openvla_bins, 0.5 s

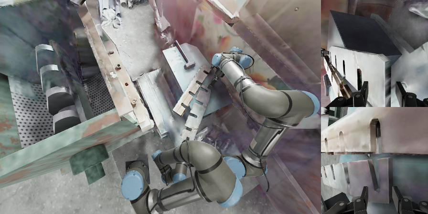R 422 -175 962, -39 71 58, 44 -41 80, 45. L 207 263 883, 34 -54 77, -27 73 63, 49. Camera 895, 6 -27 -96

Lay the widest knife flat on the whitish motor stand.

127 128 132 125 130 127 129 130 126 137 134 132 128 144
